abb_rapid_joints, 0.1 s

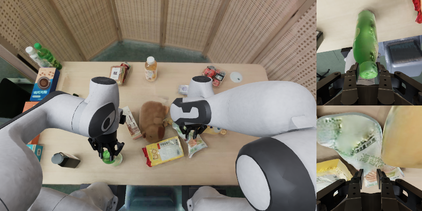R joints -7 10 17 -150 1 132 -39, 296 -177 55, -47 -3 -88, 6 -100 0, 26. L joints -15 -26 -2 -162 -3 100 -48, 177 183 199, -56 12 -82, -20 -98 0, 31. Camera 122 -16 900, 36 1 -93, 3 -100 1
T_ROB_R: MoveAbsJ [-6.9,9.8,17.4,-150.0,1.3,131.5,-38.5], vmax, fine, tool0;
T_ROB_R: g_MoveTo 25.7;
T_ROB_L: MoveAbsJ [-15.1,-26.4,-1.7,-161.7,-3.5,100.2,-47.9], vmax, fine, tool0;
T_ROB_L: g_MoveTo 31.1;

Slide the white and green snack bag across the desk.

T_ROB_R: MoveAbsJ [-6.7,10.9,17.1,-149.2,0.8,131.3,-38.0], vmax, fine, tool0;
T_ROB_L: MoveAbsJ [-15.0,-26.6,-1.6,-162.3,-3.4,100.5,-47.6], vmax, fine, tool0;
T_ROB_L: g_MoveTo 0.3;
